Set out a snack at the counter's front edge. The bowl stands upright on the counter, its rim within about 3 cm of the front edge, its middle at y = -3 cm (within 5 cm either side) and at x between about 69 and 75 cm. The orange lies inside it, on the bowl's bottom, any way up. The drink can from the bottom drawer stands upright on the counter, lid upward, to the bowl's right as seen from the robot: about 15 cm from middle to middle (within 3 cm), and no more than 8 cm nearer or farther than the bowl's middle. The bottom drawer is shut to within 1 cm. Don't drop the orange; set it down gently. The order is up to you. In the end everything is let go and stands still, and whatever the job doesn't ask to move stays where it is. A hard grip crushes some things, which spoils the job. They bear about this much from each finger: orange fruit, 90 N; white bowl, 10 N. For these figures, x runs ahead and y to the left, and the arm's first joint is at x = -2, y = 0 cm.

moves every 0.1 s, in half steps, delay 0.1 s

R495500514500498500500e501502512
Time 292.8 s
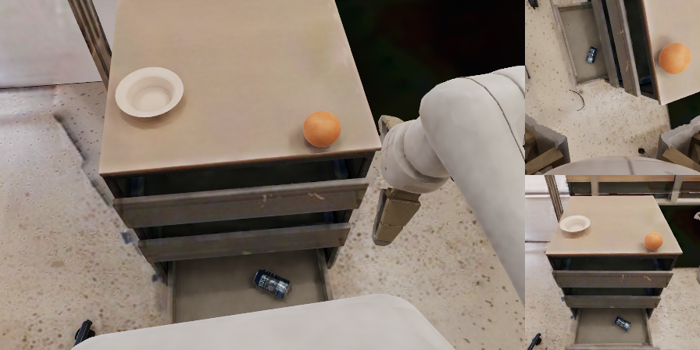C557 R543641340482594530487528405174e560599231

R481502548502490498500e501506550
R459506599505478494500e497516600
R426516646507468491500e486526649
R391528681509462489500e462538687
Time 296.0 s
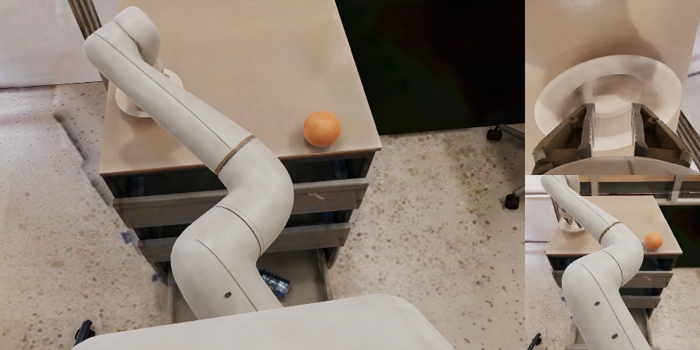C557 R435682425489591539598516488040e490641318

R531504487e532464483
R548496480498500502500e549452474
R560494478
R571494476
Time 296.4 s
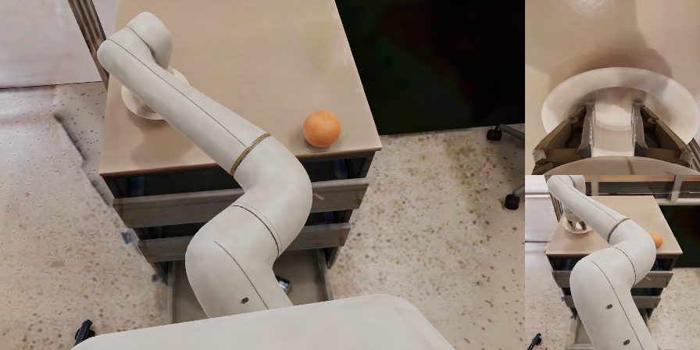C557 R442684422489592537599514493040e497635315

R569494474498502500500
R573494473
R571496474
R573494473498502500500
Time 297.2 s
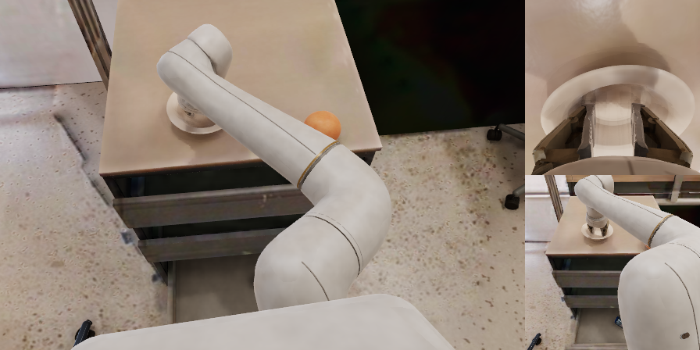C557 R469684411490593535599514492040e520622304

R569496474
R569496472
R569496472498502500500
R556496477
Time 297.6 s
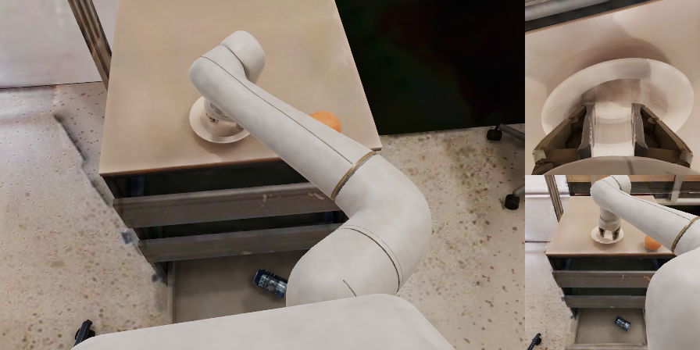C557 R482684406490594533599514491040e530618298

R542496482
R523490488
R513484493
R502460496
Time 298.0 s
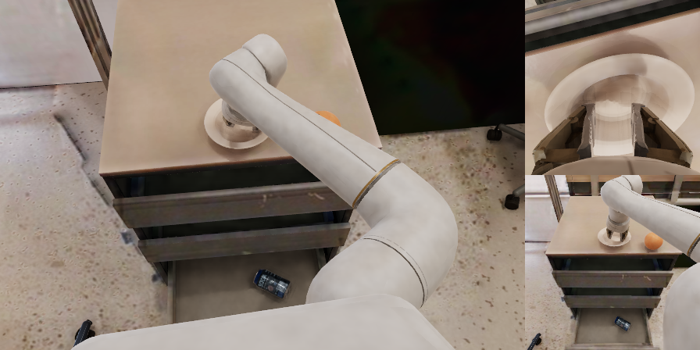C557 R490683403490594533599513491040e535616294

R498438498
R492412499
R490398499
R490430501
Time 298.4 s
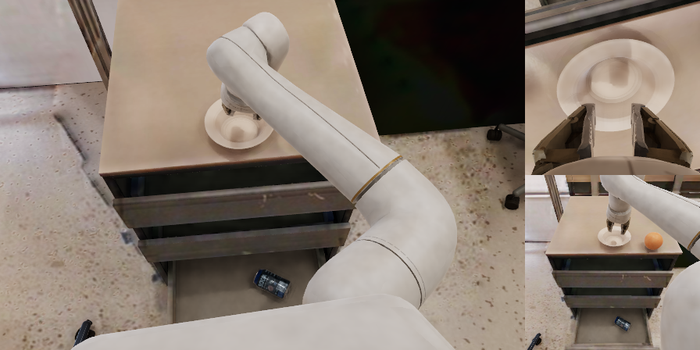C557 R490670402491594532599513490040e533615293

R492476503
hold
hold
hold
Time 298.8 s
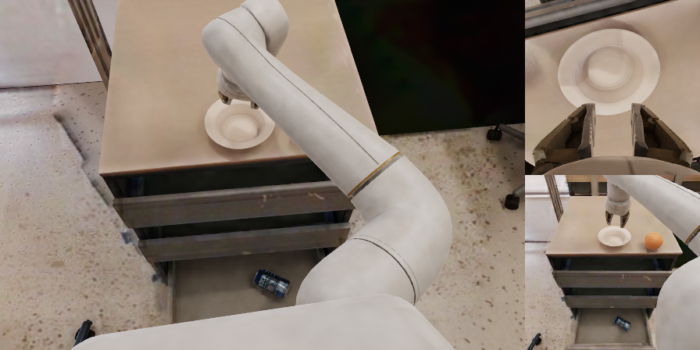C557 R489664402490594533599514490040e532615293

R506500499498498500500e502502502
R528498497498492498500e513500495
R559496491500484496500e532496483
R588492486503478494500e547492470
R606488480503476494500e558490459
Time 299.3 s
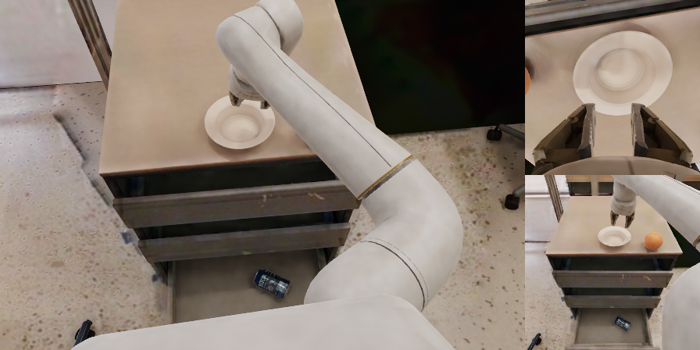C557 R496664401489594532599511500040e536614291

R617486475505474492500e561490451
R619484469505472492500e561488445
R618484465505472492500e558488443
R608484466507474493500e551490445
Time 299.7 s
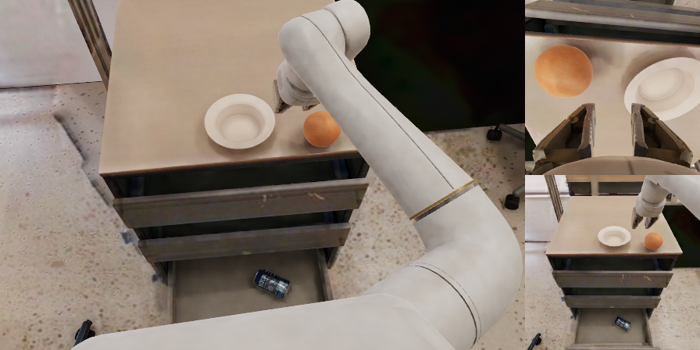C557 R518661396488594532597505523040e547612283

R590486466507478495500e543492450
R569488472504484496500e532492461
R544492482502492498500e518496476
R519496492e507498489
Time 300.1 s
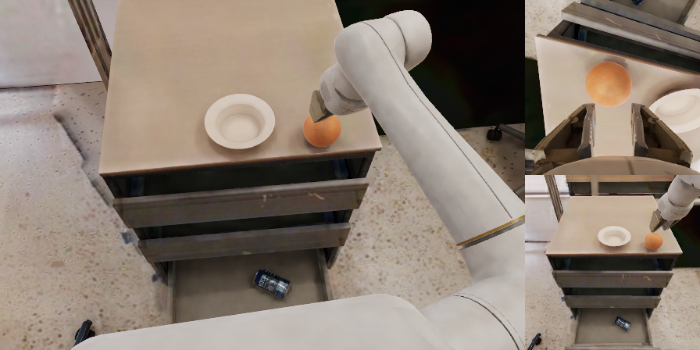C557 R533659391487593533593500537040e554611274

R504498496
hold
hold
hold
R498510504500500500540
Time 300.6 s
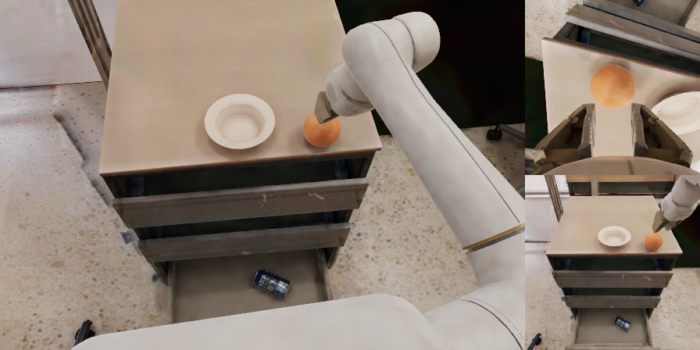C557 R535659390487593533593500537040e555611273

R495520508500500498540
R495530510500500498540
R493536511500500500540
R493544513498500500535
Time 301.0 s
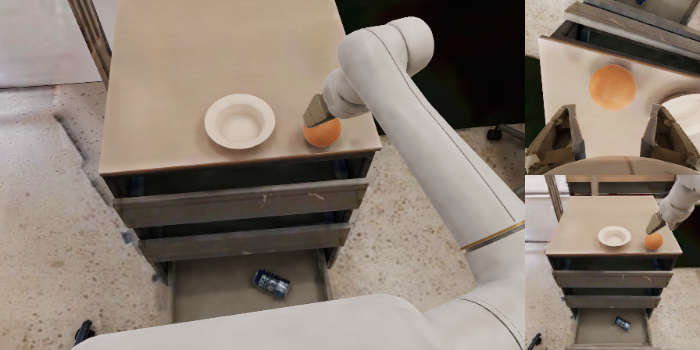C557 R534662392487593534593499538093e555611274

R497546516498500500518
R495544514498500500505
R499528506
R499522506
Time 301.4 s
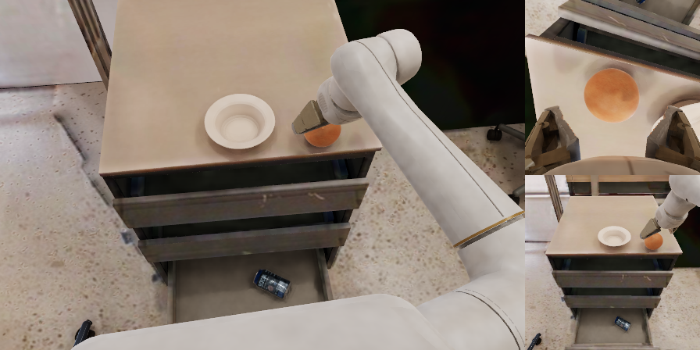C557 R533669394487593533592499538119e555613276

R499522508
R497524508
R497520506
R500518504
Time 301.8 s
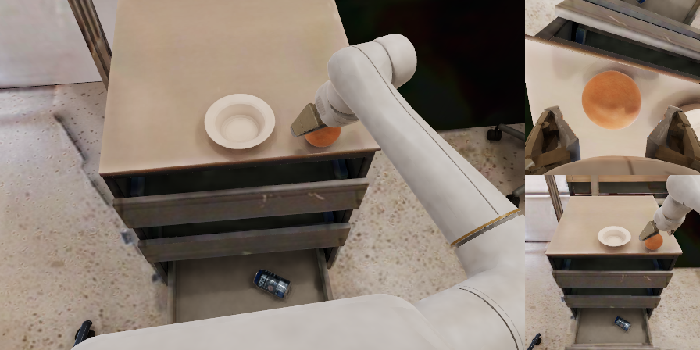C557 R532672395487593533592499538119e555613277

R500518504
R500516504
R500516504
R500514504
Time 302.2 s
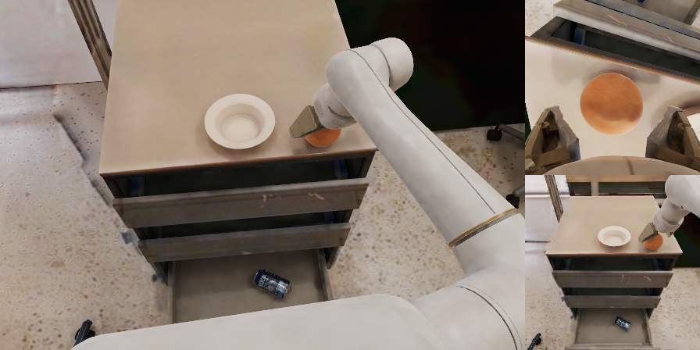C557 R532675396487593533592499538119e555614278

R500512504
R500508502
R500506500
R500504500
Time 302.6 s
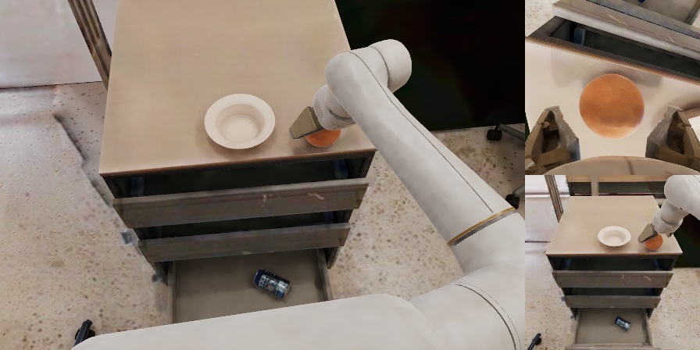C557 R532676397487593533592499538119e555614278

hold
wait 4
R500500500500500500460
R500500500500500500460
R500500500500500500460
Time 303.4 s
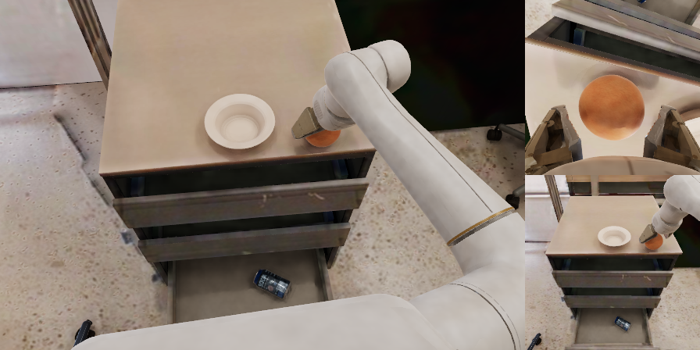C557 R532676397487593533593499538097e555614279

R500500500500500500460
R500500500500500500460
R500500500500500500460
R500500500500500500460
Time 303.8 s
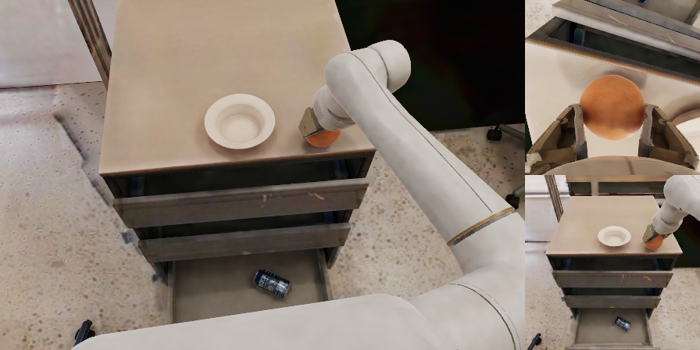C557 R532676397487593533593499538070e555614279

R500500500500500500460
R500500500500500500460
R496478502
R490454503
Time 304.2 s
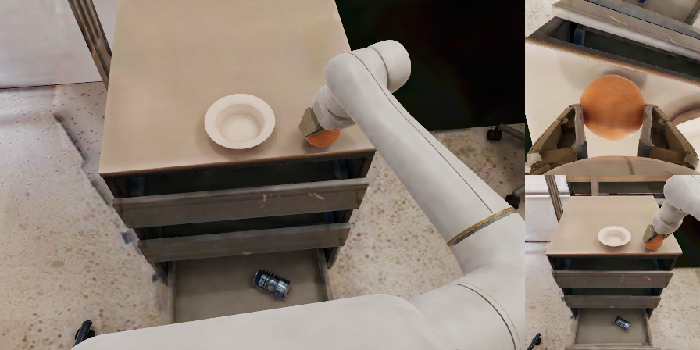C557 R532676396487594533593499538069e555614279

R481422506
R477404506
R483432506
R490472503
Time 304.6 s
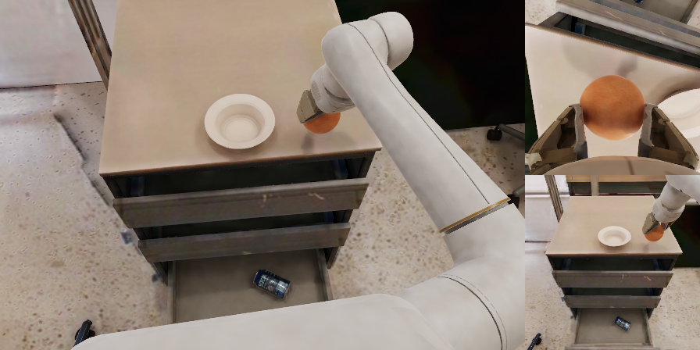C557 R529663397487594532593500538069e552614281

R498492500
R500492500
R500492500
R500492500
R500492500
R500494500
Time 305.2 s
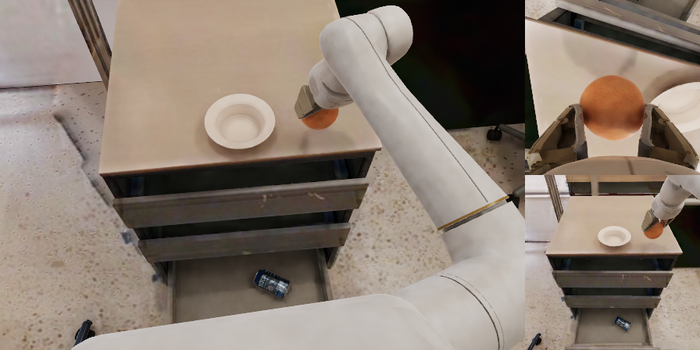C557 R529662397487594533593499538069e551613281

hold
hold
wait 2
R476500504
R451500507
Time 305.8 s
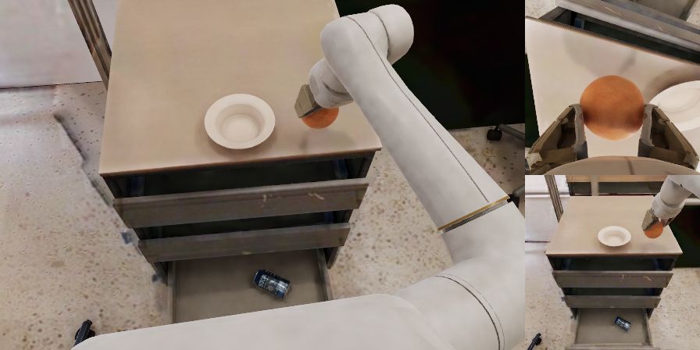C557 R528661397487593533593499538069e551613281

R431502510
R427504507
R425504507
R425502509
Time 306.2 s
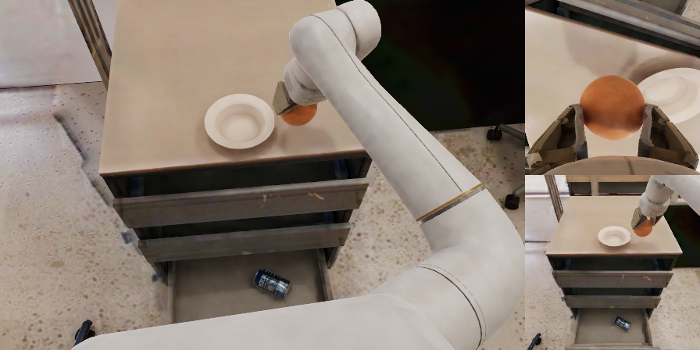C557 R516661399487593533593499537069e546613284

R425502509
R425502511
R427510511
R427514511
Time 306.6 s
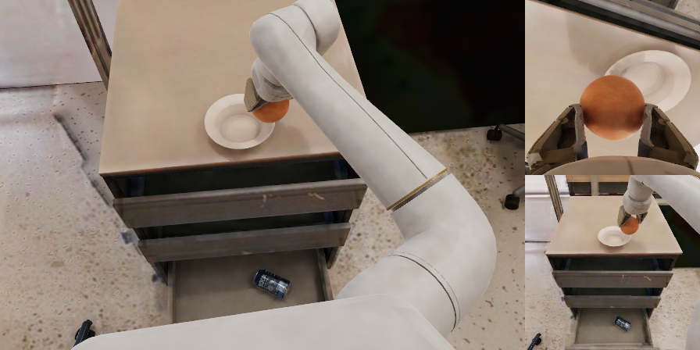C557 R502661401487593533593500538069e541614288

R455512506
R465520505
R471530507
R463536505
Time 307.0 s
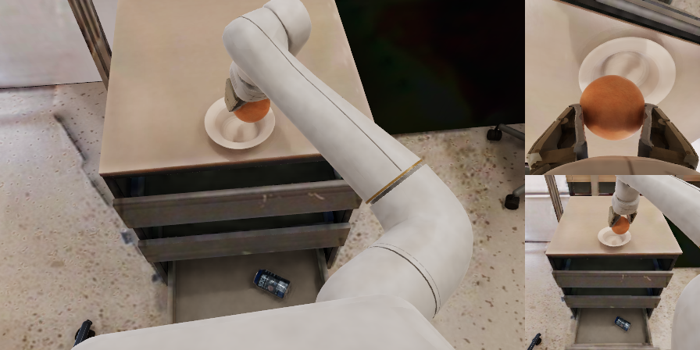C557 R493663402487593534593499538069e537614291

R478524502
R490522501
R494526501
R496530502
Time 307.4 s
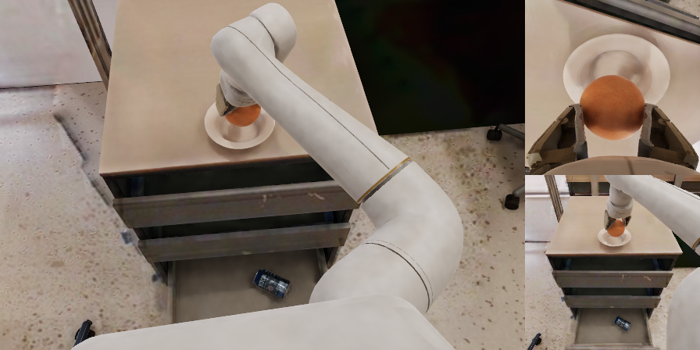C557 R489667402487593534592499538069e535615292

R498526502
R500522502
R498518500
R498518500
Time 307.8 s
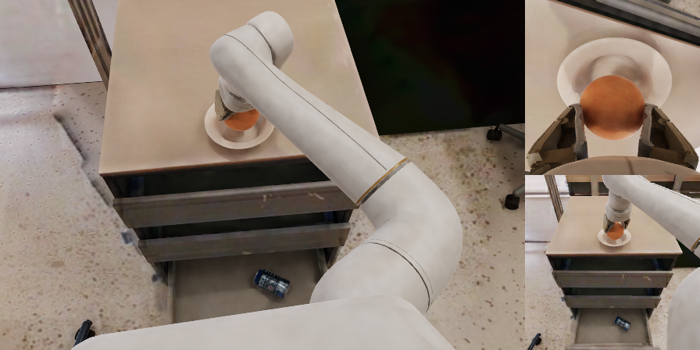C557 R488670403487593533592499538069e535615292

R498518502
R500518502
R500514500
R500510500
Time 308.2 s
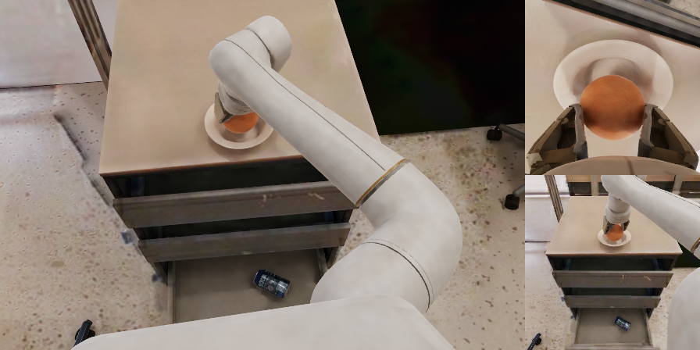C557 R488672403487593533592499538069e536615293

R500508502
R500508502
R500506502
R500504500
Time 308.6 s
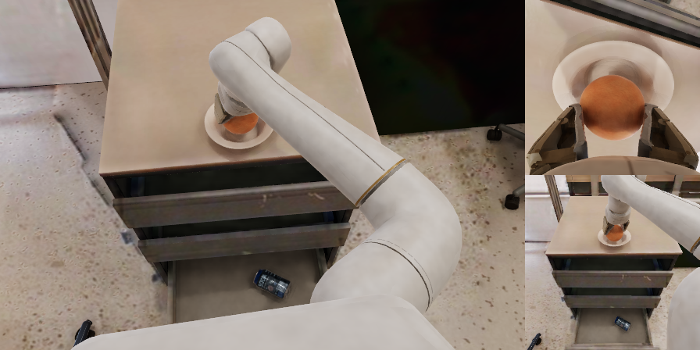C557 R487673403487593533593499538069e536616293

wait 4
R500504500
R500508500
R500510500
R502508500
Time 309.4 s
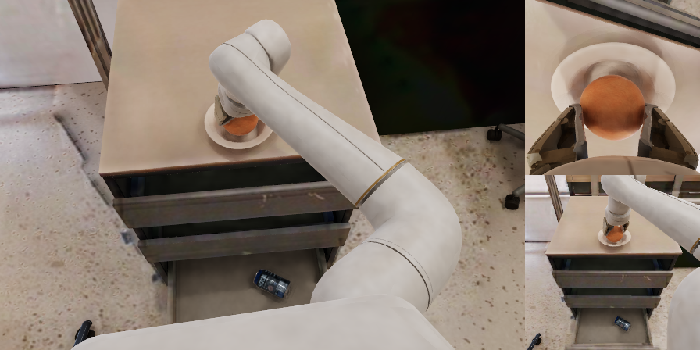C557 R487674403487593533593499538069e536616293

R502508500
R500508500
R500508500
R500510500
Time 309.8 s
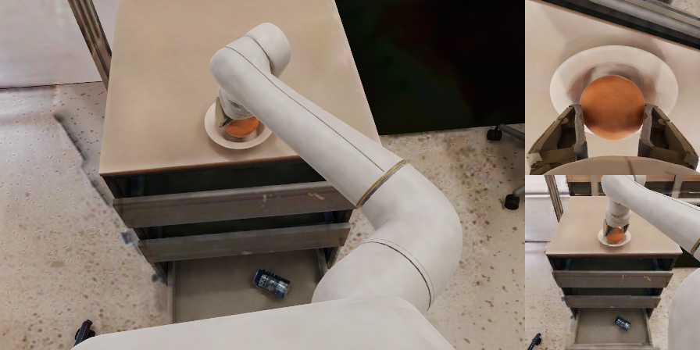C557 R488676403487593533593499538069e536616293

R500512500
R500514498
R500500500
R500500500500500500490
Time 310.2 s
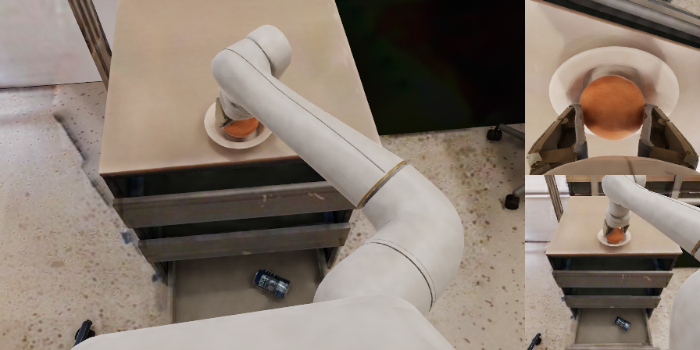C557 R488676403487593534593500538069e536616293

hold
hold
hold
hold
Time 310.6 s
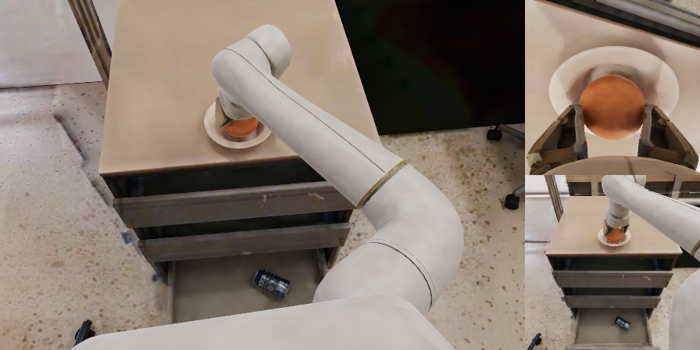C557 R488676403486593534593500538069e536616293

R502494496500500500540
R503486492500500500540
R504466482500500500537
R502450474500500500517
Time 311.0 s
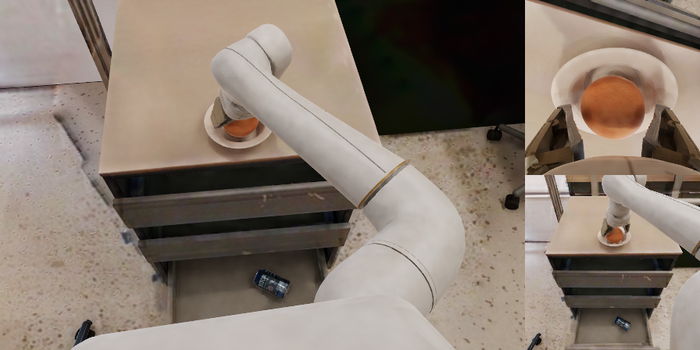C557 R488675402487593534593499537101e537615291

R506436462
R510432455
R525452444500496500500
R538476441500494498500
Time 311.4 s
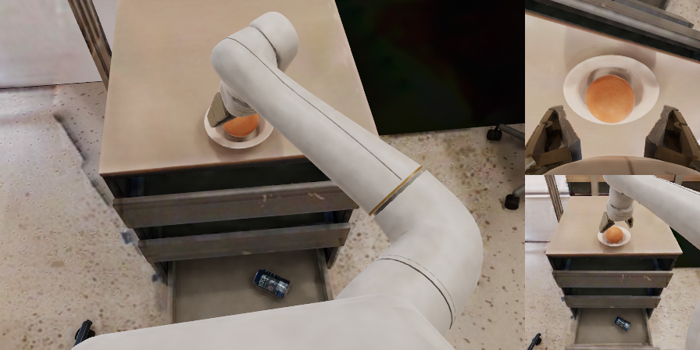C557 R490664394487593533592499538111e539611285

R544486442500494498500
R544490442500494498500
R548496440498496498500
R548500442498496498500
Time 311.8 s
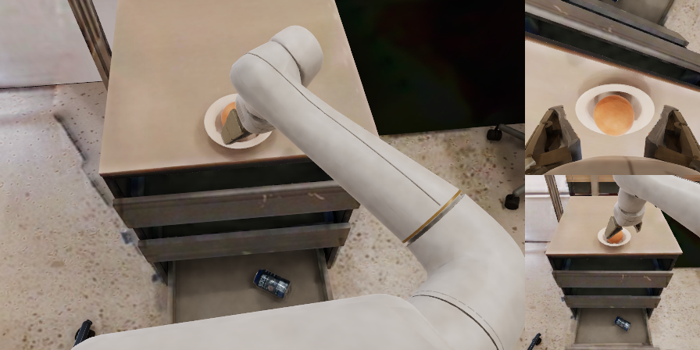C557 R498663382487594532591498542111e546607274

R547508446500494498500
R547516446500492496500
R549520448498494496500
R544532458498494496500
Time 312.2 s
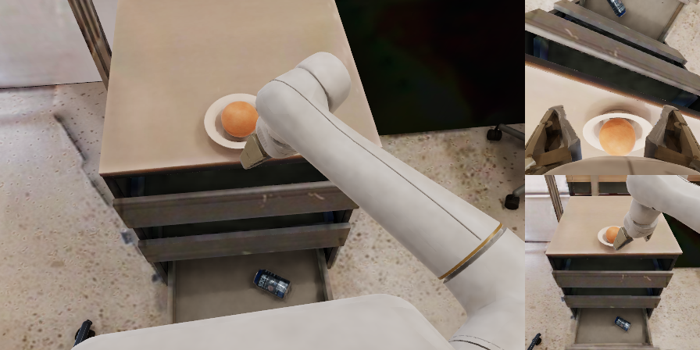C557 R507666372488595530588496546111e552604263

R539546466498494496500
R537552467498494498500
R532556475498494498500
R532562485498494496500
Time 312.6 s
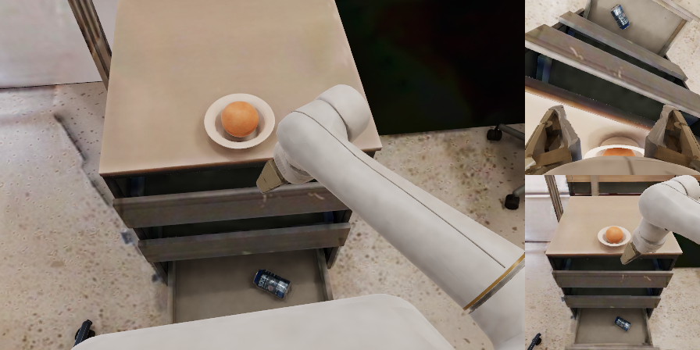C557 R515676365489595529586495551111e556603256

R525566488498494496500
R523572494498494498500
R520572498498494498500
R520574498496496496500
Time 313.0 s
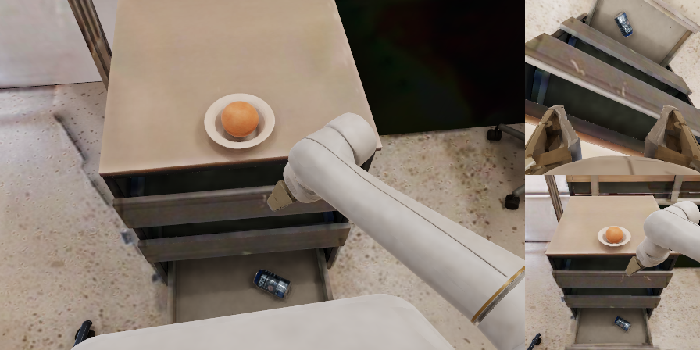C557 R519689363490595528584493554111e557604255

R518574498496494496500
R516574500498494498500
R518574500498494498500
R518574500496494498500
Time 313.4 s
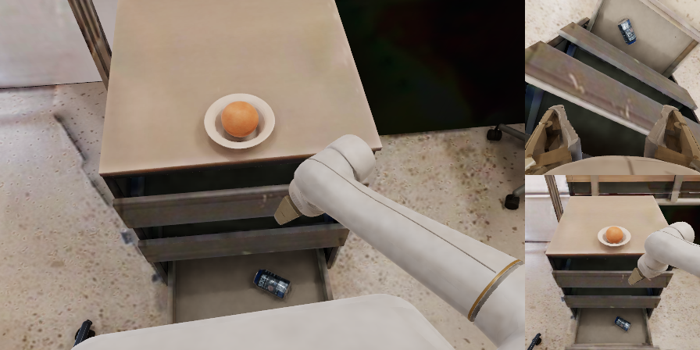C557 R523703363491596527581492558111e558606259

R518574500496494498500
R518574500498494496500
R518576498498496496500
R516576498496496498500
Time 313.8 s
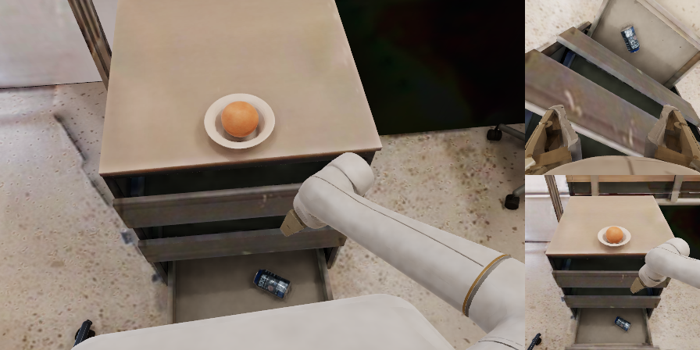C557 R526717363492596526579490561111e559609264

R518574498496494498500
R518576500498494498500
R518576498498496496500
R516576498496496496500
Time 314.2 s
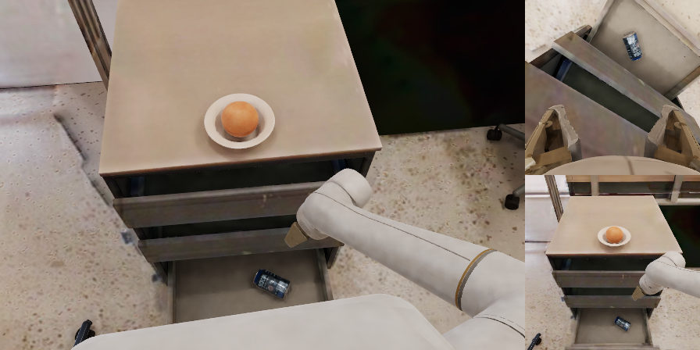C557 R529731363493597524576490564111e560613270

R512576497496494498500
R510578499496494498500
R510576497496494498500
R508576497496494498500
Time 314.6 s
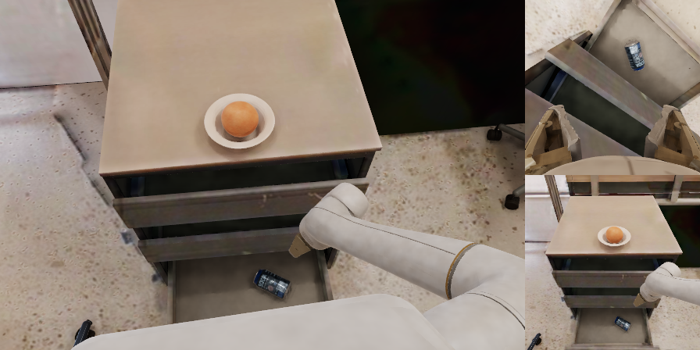C557 R532746363494597523573489567111e560618278

R508578497496494496500
R508578497496494496500
R504578496498492496500
R506578497498492496500
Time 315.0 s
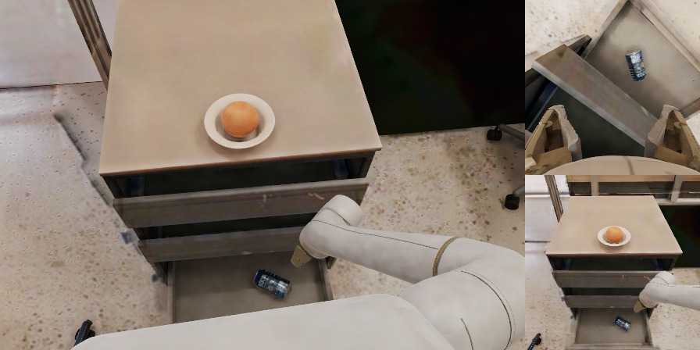C557 R533760363495598521570488571111e560624286

R505578494496494496500
R504578496496494498500
R502578496496492498500
R504576496496494496500
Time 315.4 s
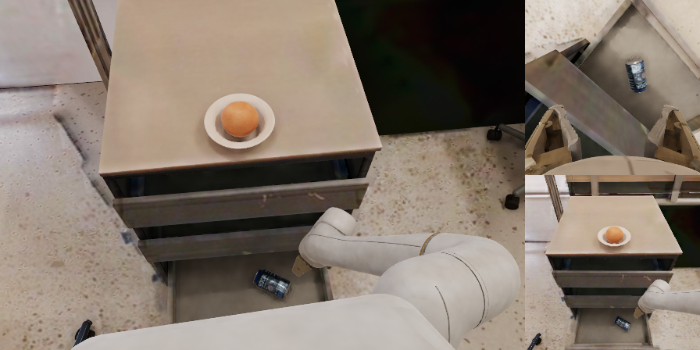C557 R534775363497598520565487575111e558632295

R500576498496494496500
R498578498496492496500
R498578498496492496500
R498576498498494498500
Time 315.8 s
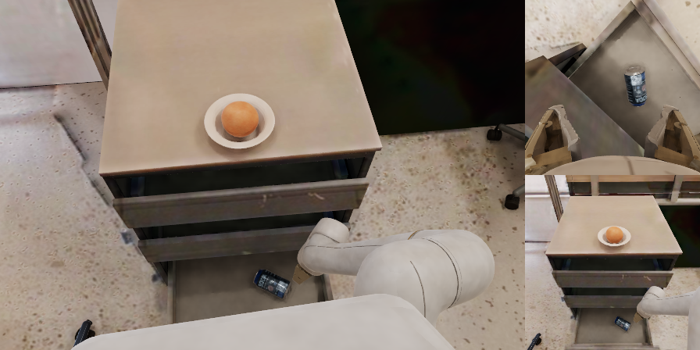C557 R535790362499598518561486578111e556641304

R500576498498494498500
R502578496496494496500
R500578496496494496500
R498578496496492496500
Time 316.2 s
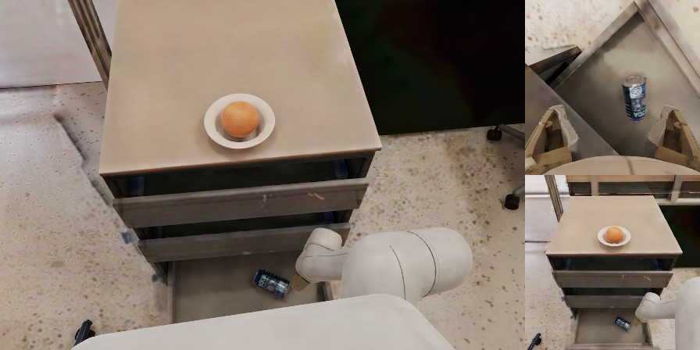C557 R535805362500599517557486581111e555652311

R500576496498492496500
R498576498498494498500
R498574496496494498500
R500550498
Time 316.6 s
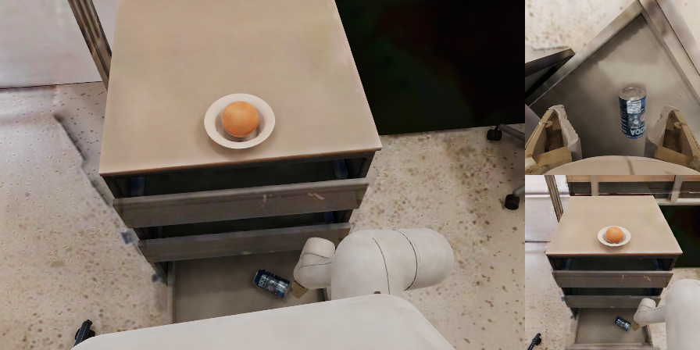C557 R535819362502599516553486584111e553663317

R500540498498496498500
R502540502
R500542498498496498500
R500534498
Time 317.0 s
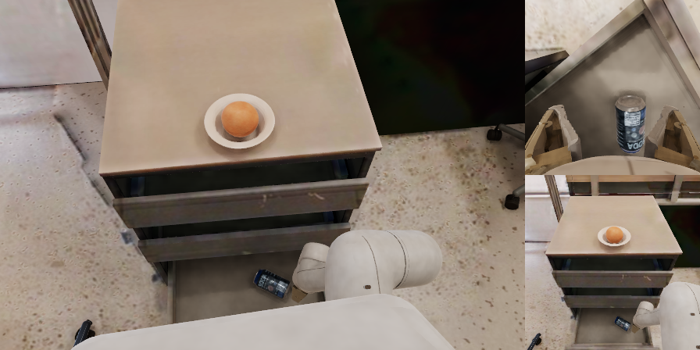C557 R535827361503599515550486585111e552671320

R500526502
R500522502500498498500
R500518502
R500516500
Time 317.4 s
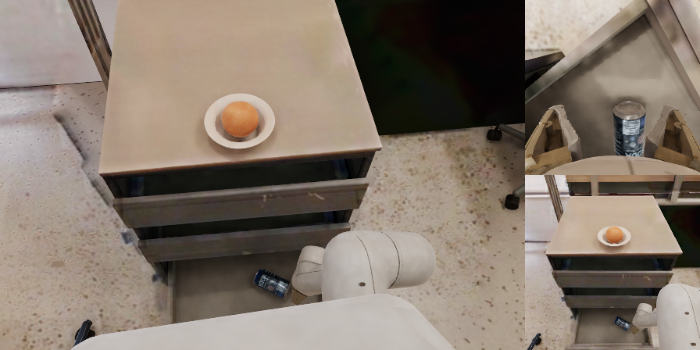C557 R535832361503599514549486586111e551675321

R502514500500498500500
R502514500
R502512502
R502512502
